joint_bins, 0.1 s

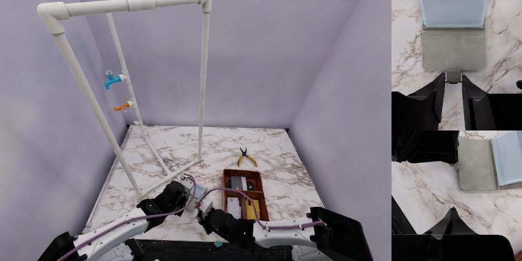R joints 73 87 33 25 19 9, 154 53 67, 53 70 -48, 79 -61 0, 0. L joints -43 62 29 -13 -6 -7, 213 127 65, 57 -39 -72, -56 -83 1, 20. Camera -85 68 834, 71 0 -71, 2 -100 1

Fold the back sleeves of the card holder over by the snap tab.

128 128 128 128 128 128 0 128 129 126 132 128 128 0
